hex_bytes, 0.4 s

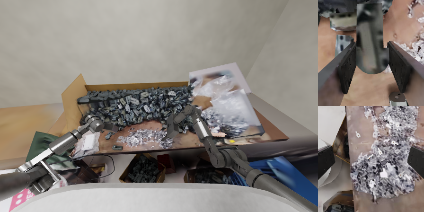R 35 732 528, -49 87 2, 3 -1 100, 94. L -395 767 584, 5 91 41, 98 3 -19, 34. Base. Camera 858, 0 64 77, 100 -1 0

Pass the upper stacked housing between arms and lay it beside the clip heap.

800800800800800800007832C078CC615762BD3FFF800800800
